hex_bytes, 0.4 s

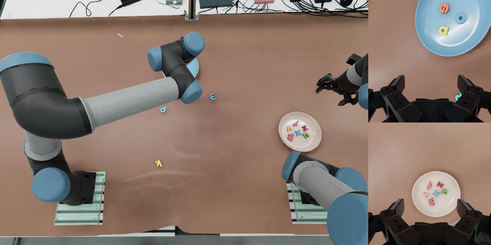R 554 791 380, -1 100 0, 82 0 -58, 85. L -84 872 561, -38 90 21, 78 44 -45, 85. Camera 1046, -2 94 33, 100 2 0

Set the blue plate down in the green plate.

8008008008008008000138008017FE807800803002
